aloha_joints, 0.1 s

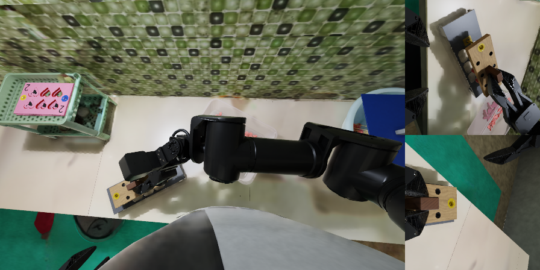R joints -39 -8 84 -107 -15 38 39, 102 287 120, -42 73 -54, 86 50 0, 18. L joints 109 14 23 -112 45 -32 -47, -80 343 139, 66 -38 -64, -16 -91 38, 60. Camera 144 44 607, 26 8 -96, 6 -100 -6
[1.903, 0.247, 0.402, -1.956, 0.780, -0.562, -0.823, 0.65, -0.674, -0.135, 1.467, -1.872, -0.256, 0.656, 0.685, 0.20]

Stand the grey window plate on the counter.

[1.903, 0.247, 0.402, -1.956, 0.780, -0.562, -0.823, 0.65, -0.671, -0.134, 1.468, -1.863, -0.255, 0.650, 0.685, 0.00]
